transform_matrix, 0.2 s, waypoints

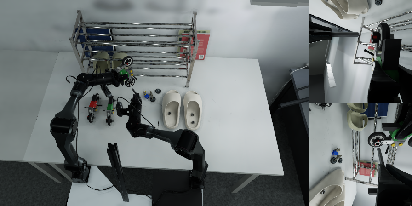R 336 24 253, 96 5 -26, 26 2 96, 8. L 436 95 289, 47 -81 -35, 80 56 -22, 23. Camera -349 -123 1351, 51 4 -86, 6 -100 -1
right matrix: -0.049 0.263 0.964 0.336 0.999 0.018 0.046 0.024 -0.006 0.965 -0.264 0.253; gripper: 0.008
left matrix: -0.369 0.802 0.469 0.436 0.177 0.556 -0.812 0.095 -0.912 -0.217 -0.347 0.289; gripper: 0.023

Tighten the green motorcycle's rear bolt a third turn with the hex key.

right matrix: -0.012 0.246 0.969 0.344 0.999 0.035 0.004 0.020 -0.033 0.969 -0.246 0.252; gripper: 0.000
left matrix: -0.369 0.802 0.469 0.436 0.178 0.557 -0.811 0.095 -0.912 -0.216 -0.348 0.288; gripper: 0.000
